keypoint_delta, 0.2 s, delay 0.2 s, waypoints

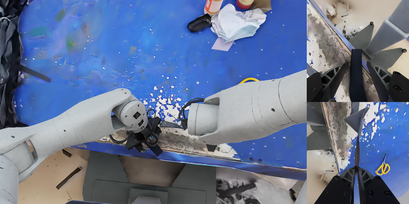R 205 793 164, 28 95 12, 16 -17 97, 4. L -4 890 121, 29 91 -31, -73 0 -68, 54. Camera 902, 0 95 31, 100 0 0

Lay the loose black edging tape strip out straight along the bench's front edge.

R500500501500499504499500495 L499501499530499529468500472
